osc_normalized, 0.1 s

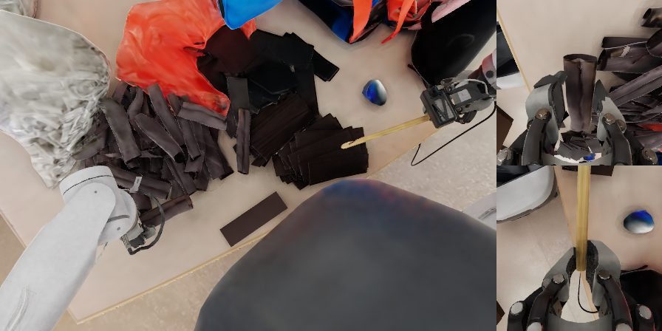R 184 -469 151, 14 41 -90, 95 -33 0, 11. L 400 124 104, 0 0 -100, 97 -23 0, 28. Camera 184 15 989, 18 -15 -97, -64 -77 0

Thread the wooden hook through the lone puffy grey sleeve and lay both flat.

[0.041, 0.076, 0.017, 0.003, -0.003, -0.012, 1.00, 0.022, 0.023, 0.011, -0.004, -0.005, -0.022, 1.00]
